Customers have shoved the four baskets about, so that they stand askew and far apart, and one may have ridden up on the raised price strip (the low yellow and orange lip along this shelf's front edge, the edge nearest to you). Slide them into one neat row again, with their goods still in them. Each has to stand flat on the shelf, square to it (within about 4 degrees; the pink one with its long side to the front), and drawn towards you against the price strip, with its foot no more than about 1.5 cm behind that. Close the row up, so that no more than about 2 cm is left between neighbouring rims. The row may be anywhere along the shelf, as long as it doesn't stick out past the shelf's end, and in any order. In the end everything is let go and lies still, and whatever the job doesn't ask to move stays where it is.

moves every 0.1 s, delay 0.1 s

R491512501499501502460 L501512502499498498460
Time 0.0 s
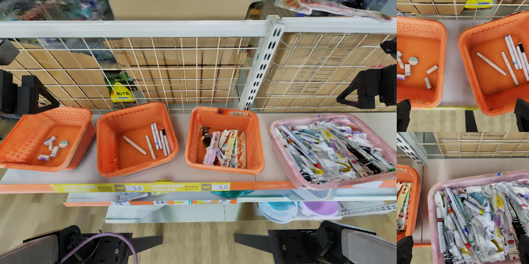C558 R587566306500587549600501500090 L409566304500588548600498503090

R481524503497501503460 L502523503498496496460
R474533504497502505471 L502533505497494495471
R480521506500502504491 L501522505500494496491
R482518507502504504500 L502519507502494496500
R480518509502505504500 L502520508502493496500
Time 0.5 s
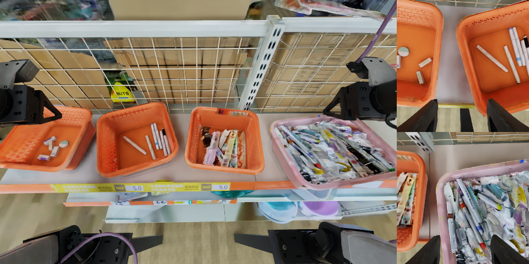C558 R580577306495590543600505500042 L409577304501591543600495508042

R473526508500504505500 L504527508501493494500
R480519508501504504500 L503520507501494495500
R481520509501505504500 L503520508502494495500
R479522510501505504500 L504521510502494494500
R473530510500505505500 L505529509500493493500
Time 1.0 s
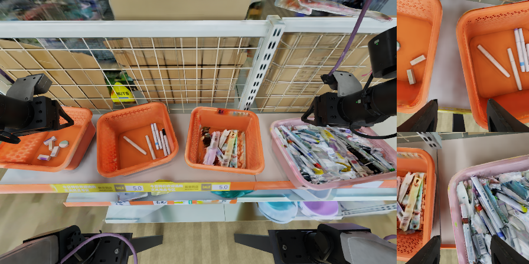C558 R570588307492591540599511496042 L410588305502591541598490516042

R480522509500504504500 L505521508501495494500
R481523511500505504500 L505522509501495494500
R479524512500505505500 L505525510500494493500
R474530510499504505500 L506531510499494493500
R479525508499503504500 L506525509499495493500
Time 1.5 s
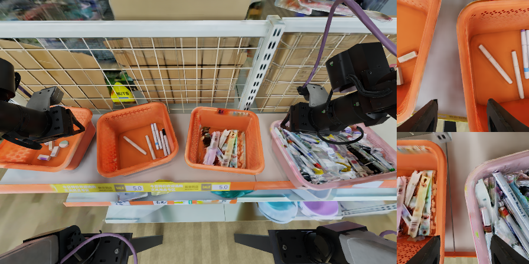C558 R562598309488592537599515493042 L410598306504592539596486523042

R481520509500503504500 L506520508500495494500
R483515509501503504500 L505515508501496495500
R483516508500503504500 L505516507501496495500
R485515506500502503500 L505516505500497495500
R487513505500502503500 L505514505500497495500
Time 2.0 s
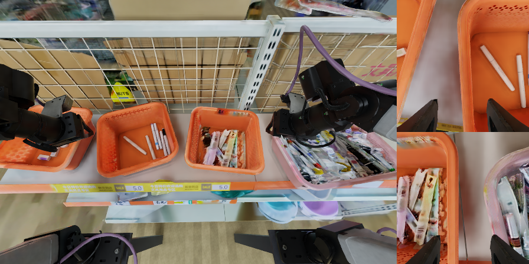C558 R556606311486592535598519490042 L411606308506592538594482529042

R489510504 L505511504500498496500
R490509503 L505509504500498496500
R490509502499501502500 L505509503499498496500
R490509502 L505510502499498496500
R491510502 L505510501499499496500
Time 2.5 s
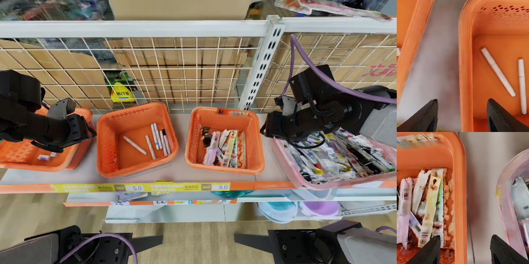C558 R553610312484592536597521488042 L411609309506592538593481531042

R492508501 L505508500499499496500
R494506500 L505506500499500497500
R496504500 L504504500499500497500
R497503500 L504504500499500497500
R497503499 L504504499499500497500
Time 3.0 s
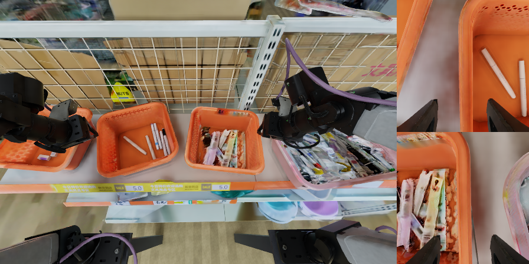C558 R552611312484592536597522487042 L411611310507592538593480532042

R497503499 L504504499
R498503499 L504503499
R499503499 L503502499
hold
hold
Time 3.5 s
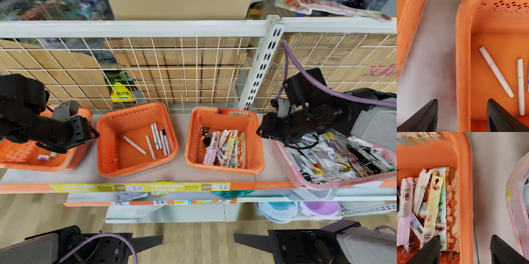C558 R551612312484592535597522487042 L412612310509592538592478532042

hold
hold
R498512500 L503513501
R497525500 L505525501
R495531500 L506531502
R495528503 L504528505
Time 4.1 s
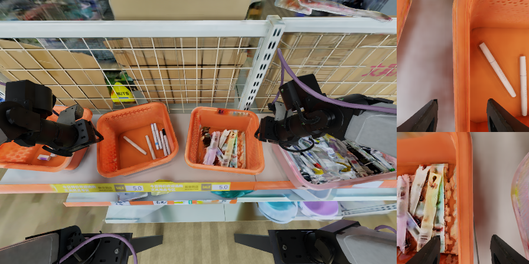C558 R550617311484593533597521488042 L414617308511593536592477532042

R495513508503501501500 L500513509503499502500
R497502510504501501500 L497503510504498502500
R499497508504501501500 L496497508504498502500
R500496505 L496497505502499502500
R501498503 L496498502
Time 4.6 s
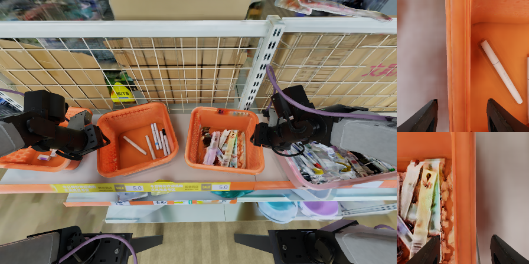C558 R549623311483593534597522487042 L415623310511592537592476532042

R501498502 L496499501
R501498501501500500464 L497499501501499502464
R501498501501500500464 L497499501501499502464
R501499500500500500483 L498499501501500501483
R500498500500500500492 L499498501501500501491
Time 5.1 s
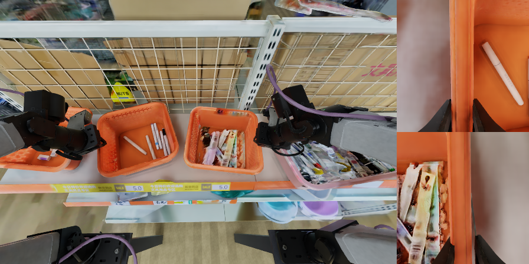C558 R549623312483592535597522487015 L415623310510592537592477533015

R500498500500500500492 L499498501501500501491
R500498501500500500492 L499498501501500501491
R501498500500498500490 L501498502501504501490
R501497500500497500490 L503498504501508501490
R502497499500495500490 L506498506501514501490
R501498498500493500490 L510498507500519500490
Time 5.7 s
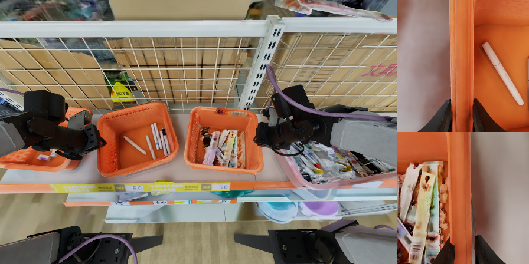C558 R549623312483592534597522488015 L415623310510592537592477531016

R502498498500491500490 L514498509500523500490
R502498497500491500490 L518498508500524500490
R502497496500491500490 L525498504500524499490
R501498495500491501490 L529498501499522498490
R501497495500493501490 L523498500499517498490
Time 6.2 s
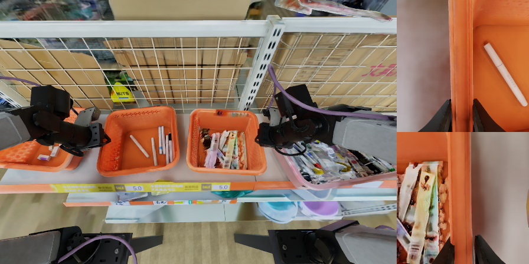C558 R551623312482593533598521495015 L420623313516592535598480509015

R500498492500495501490 L520498495499511497490
R499498489500496501490 L516498492499507497490
R499498488500497501490 L516498489499505497490
R500498489 L515498488499504497490
R499498490 L512498487498503496490
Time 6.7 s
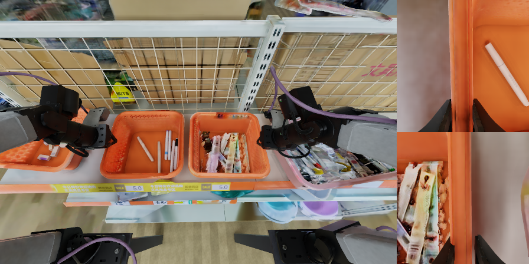C558 R552623309481593533598521497015 L424623312518592534598480501015

R499498489 L509498487498502496490
R498498489 L508498486499502496490
R497498489 L508498485499502496490
R496498492 L508498488498502496490
R496498495 L507497493498502496490
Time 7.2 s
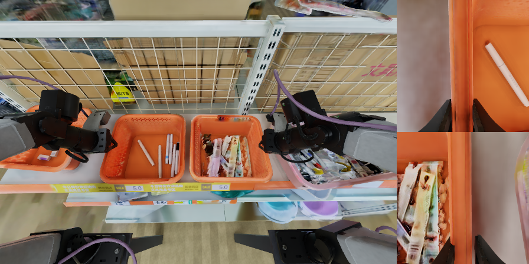C558 R553623306482593533598520497015 L425623309518592533598481501015

R496498497 L507498495499502496490
R496499497 L507497495499502496490
R496499497 L507497495499502496490
R496499497 L507498495498502496490
R496499497 L507498496499502496490
R496499497 L507498497499502496490
R496499497 L506498497499502496490
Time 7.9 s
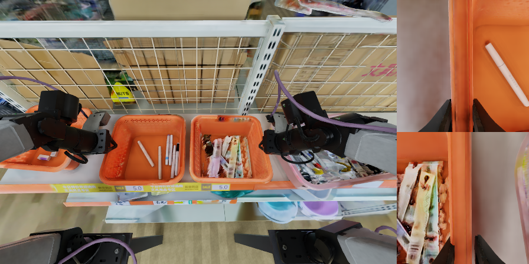C558 R552622306482592533598520497015 L425623308518593533598480501015

R496500497 L506498497499502497490
R497500497 L505498498499501497490
R497501498 L504498499
R498501498 L503499499
R498501498
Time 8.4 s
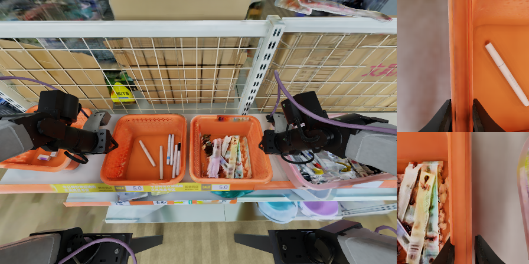C558 R552622306481592534598520498015 L426622308521592533598478500015

R498501498
R498501498
R498501498
R499501498
R499501498
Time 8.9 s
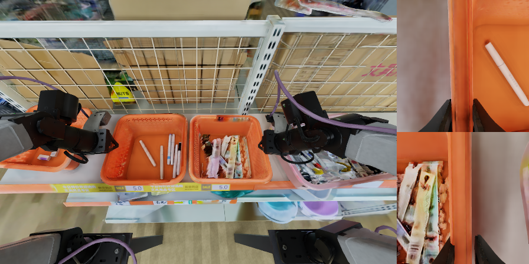C558 R552622306481592534598521499015 L426622308522592533597477500015

R500501498
R500501498
R500501498
R500501498
R500501498
R500501498
R500500498499500501520 L499500499500500501527
R500500499499500501520 L499500500500500501527
R502499500500500499515 L497499501501500501520
R507496508504502496500 L493497507503499503500
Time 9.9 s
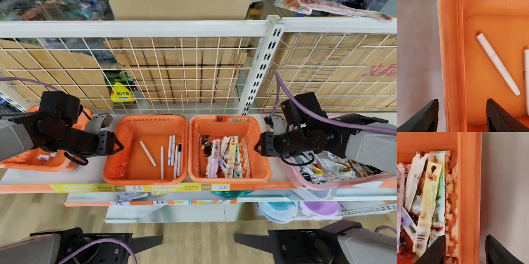C558 R550622303475593529597526500034 L429622305525592529597474499041

R513475510505502495500 L486479508504498504500
R518455511506502495500 L481460508504497504500
R522444513505507495500 L474455507504490504500
R525445512504512493500 L468463501502483504500
R532461502499518491500 L464481491498477503500
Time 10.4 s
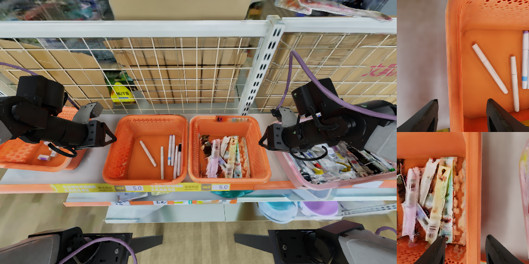C558 R551610304474592530596528499034 L426610308525591534596473501041

R540473495496523489500 L459492488495474503500
R549480491495527488500 L454496490496472504500
R552483491496529488500 L451497492498471505500
R554487490497530487500 L450498493499471505500
R555491490497530487500 L450499493499471506500
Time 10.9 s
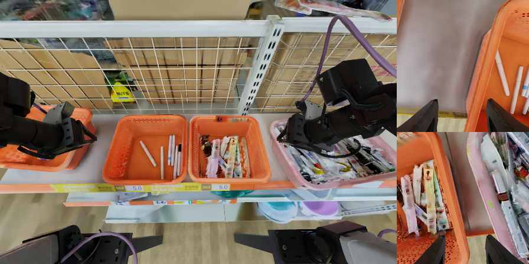C558 R561601299484595526593523473034 L414606302517592535591471530041

R555493490497529487500 L450502492498471506500
R555493491497529487500 L449502491498471506500
R555493490497528486500 L448502490498471506500
R555492489497528486500 L448501490498471506500
R555492489498527485500 L449501490498471506500
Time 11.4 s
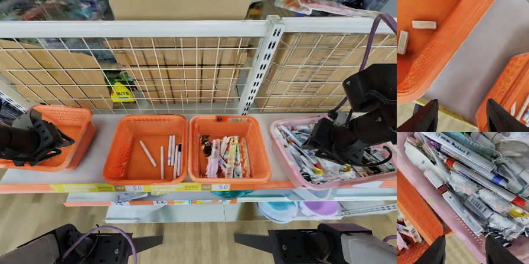C558 R575601291497598519580513441034 L400606298506593537575471559041

R555491488497527485500 L448501490498471506500
R556492488497527485500 L447502490497471506500
R556493487496527485500 L446504490497471505500
R556495486495526485500 L446505490497471506500
R556497485494526485500 L445506490497470506500
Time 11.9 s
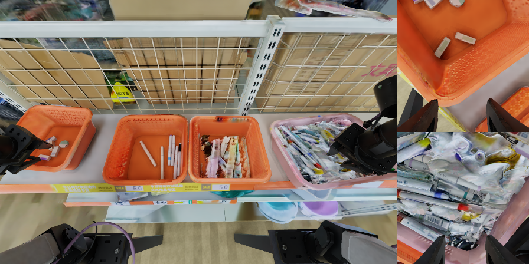C558 R590601285508599511556505417034 L386606294497594535552472581041

R544497491495518486500 L456504494497478507500
R542498492495516486500 L458505495497479507500
R540499492495515486500 L460506494498480508500
R542500491495516487500 L458507492498480508500
R536499494495512487500 L464505494498484508500
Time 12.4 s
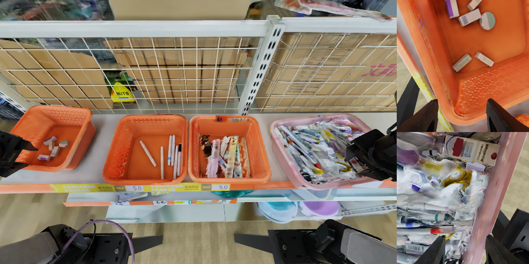C558 R600602281513599502535497406034 L376608291490595531530473592041

R532500495496510487500 L467506495497486507500
R531500496496509487500 L469506495497487507500
R531500495496510488500 L468506495497487507500
R531502494495509488500 L469505494497488508500
R530502495495508488500 L470504495497488508500
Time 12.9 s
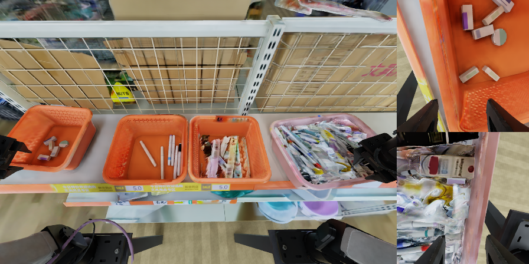C558 R605603278515599497524494403034 L372610290488595528519474595041

R529502495495508488500 L471504495497489508500
R528502494495508488500 L471504494497489508500
R527502493495507489500 L472504494497490508500
R525501494495505489500 L474503495497491508500
R522500495495503490500 L476502496497493508500
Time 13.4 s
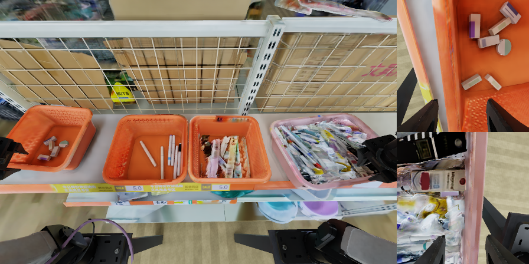C558 R608604278517599495516492402034 L369611289486595527512475596041

R520500495495502490500 L478501496497494508500
R520500495496502490500 L478501496497494508500
R520499495496502490500 L479501496497494508500
R520499495496502490500 L479501496497495508500
R518499496496502490500 L481501496498496507500
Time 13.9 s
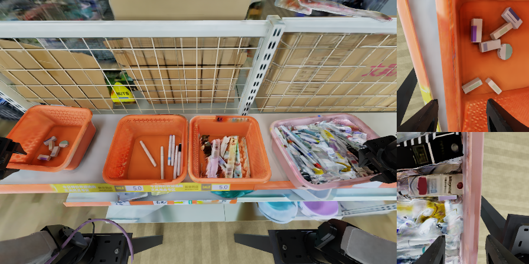C558 R609605278518598494515492401034 L367611289484595526510476596041

R514499496496501492500 L486500497498497505500
R510499496497501494500 L492500498499498503500
R507499497498500496500 L497500499
R504499498
hold
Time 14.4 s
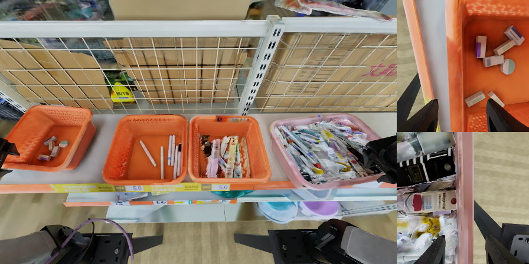C558 R614605277525596491513488402034 L363611288477594524508478597041

L502501499
L502501499
L502501499
L502501500
L502501500
L502501500
L502501500
L502501500
L502501500
L502501500
L502501500
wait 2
R499503499 L501504497
R500505498 L501507494
R500513497 L501516496
R500520497 L501523500
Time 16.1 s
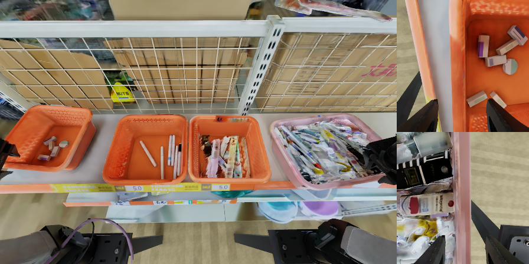C558 R614606276525596490513486402034 L363614287478595522507479598041

R499522498 L499525506
R500521500 L497526510
R502512503503500499500 L496517509
R502505504503500498500 L496508508502501503500
R502500505503500498500 L496501506502501503500
